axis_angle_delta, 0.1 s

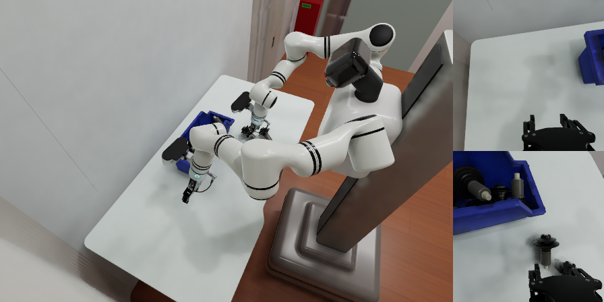R 340 -101 80, 15 -32 -93, -34 -90 26, 50. L 420 335 163, 25 9 -96, -10 -99 -12, 52. Camera 127 691 971, 25 -56 -79, -92 -40 0

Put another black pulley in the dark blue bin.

right position: 1.0 -1.1 -2.2; rotation: 0.35 0.87 -0.33 6.6; gripper: 5.1
left gripper: 5.1
